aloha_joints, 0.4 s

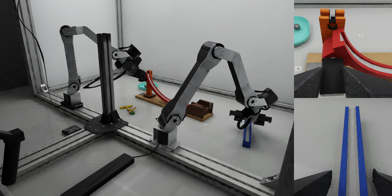R joints -38 121 59 8 -37 -39, 418 -476 29, 73 21 -65, 26 -96 -2, 51. L joints -37 88 48 -5 -23 -22, 359 116 142, 75 -7 -66, -9 -100 0, 26. Camera -594 -693 500, 72 59 -36, 63 -78 0
[-0.641, 1.538, 0.829, -0.083, -0.408, -0.381, 0.29, -0.656, 2.109, 1.022, 0.145, -0.645, -0.679, 0.58]

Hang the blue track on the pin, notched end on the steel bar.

[-0.641, 1.538, 0.829, -0.083, -0.408, -0.381, 0.00, -0.652, 2.108, 1.010, 0.172, -0.638, -0.666, 0.12]
